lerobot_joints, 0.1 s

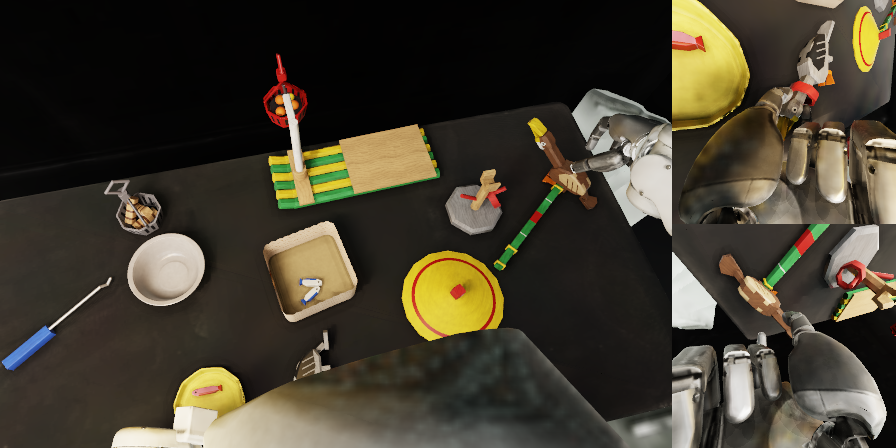R joints 52 -65 39 78 -89 13 -35, 528 -475 101, 18 9 -98, -60 80 -4, 41, tips -58 -65 202, -54 -115 202, -28 -75 100, -8 -78 94, 10 -86 82. L joints 49 -71 -6 116 110 -33 -14, 220 104 22, 63 -59 -50, -67 -74 3, 27, tips -46 78 195, -45 114 195, -26 77 97, -6 80 93, 13 86 84. Camera 180 34 788, 41 -8 -91, -20 -98 0
{"right_j1.pos": 51.7, "right_j2.pos": -65.1, "right_j3.pos": 38.5, "right_j4.pos": 77.7, "right_j5.pos": -88.6, "right_j6.pos": 13.2, "right_j7.pos": -34.6, "right_grip.pos": 43, "right_thumb_x.pos": -57.9, "right_thumb_y.pos": -64.6, "right_thumb_z.pos": 201.6, "right_index_x.pos": -53.9, "right_index_y.pos": -115.2, "right_index_z.pos": 201.5, "right_middle_x.pos": -28.3, "right_middle_y.pos": -74.7, "right_middle_z.pos": 99.6, "right_ring_x.pos": -8.4, "right_ring_y.pos": -78.0, "right_ring_z.pos": 93.7, "right_little_x.pos": 9.9, "right_little_y.pos": -85.9, "right_little_z.pos": 81.8, "left_j1.pos": 49.1, "left_j2.pos": -71.1, "left_j3.pos": -5.5, "left_j4.pos": 116.0, "left_j5.pos": 110.2, "left_j6.pos": -33.2, "left_j7.pos": -14.4, "left_grip.pos": 26, "left_thumb_x.pos": -46.2, "left_thumb_y.pos": 78.3, "left_thumb_z.pos": 194.7, "left_index_x.pos": -45.4, "left_index_y.pos": 113.7, "left_index_z.pos": 195.1, "left_middle_x.pos": -25.9, "left_middle_y.pos": 77.2, "left_middle_z.pos": 97.3, "left_ring_x.pos": -5.6, "left_ring_y.pos": 79.5, "left_ring_z.pos": 93.1, "left_little_x.pos": 13.2, "left_little_y.pos": 86.3, "left_little_z.pos": 83.9}

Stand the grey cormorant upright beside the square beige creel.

{"right_j1.pos": 51.7, "right_j2.pos": -65.1, "right_j3.pos": 38.5, "right_j4.pos": 77.7, "right_j5.pos": -88.6, "right_j6.pos": 13.2, "right_j7.pos": -34.6, "right_grip.pos": 46, "right_thumb_x.pos": -57.9, "right_thumb_y.pos": -64.8, "right_thumb_z.pos": 201.6, "right_index_x.pos": -53.8, "right_index_y.pos": -114.8, "right_index_z.pos": 201.4, "right_middle_x.pos": -28.3, "right_middle_y.pos": -74.7, "right_middle_z.pos": 99.6, "right_ring_x.pos": -8.4, "right_ring_y.pos": -78.1, "right_ring_z.pos": 93.6, "right_little_x.pos": 9.9, "right_little_y.pos": -85.9, "right_little_z.pos": 81.8, "left_j1.pos": 49.0, "left_j2.pos": -70.4, "left_j3.pos": -5.6, "left_j4.pos": 115.2, "left_j5.pos": 110.2, "left_j6.pos": -33.2, "left_j7.pos": -14.6, "left_grip.pos": 28, "left_thumb_x.pos": -46.2, "left_thumb_y.pos": 78.3, "left_thumb_z.pos": 194.6, "left_index_x.pos": -45.4, "left_index_y.pos": 113.7, "left_index_z.pos": 195.1, "left_middle_x.pos": -25.9, "left_middle_y.pos": 77.2, "left_middle_z.pos": 97.3, "left_ring_x.pos": -5.6, "left_ring_y.pos": 79.5, "left_ring_z.pos": 93.1, "left_little_x.pos": 13.2, "left_little_y.pos": 86.3, "left_little_z.pos": 83.8}
